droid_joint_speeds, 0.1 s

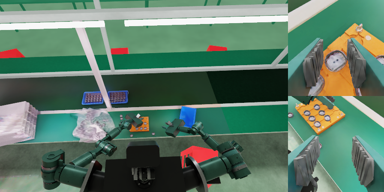R joints -92 58 73 -115 36 54 -7, 416 -199 175, 49 54 -69, 74 -67 0, 39. L joints 38 111 -88 -9 -10 16 25, 566 3 42, 51 -55 -67, -73 -69 1, 28. Camera -137 1 1440, 56 -2 -82, -5 -100 -1

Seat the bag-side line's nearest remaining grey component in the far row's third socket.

[0.00, 0.00, 0.00, 0.00, 0.00, 0.00, 0.00, 0.54, 0.01, 0.02, 0.11, 0.10, 0.26, -0.17, -0.48, 1.00]
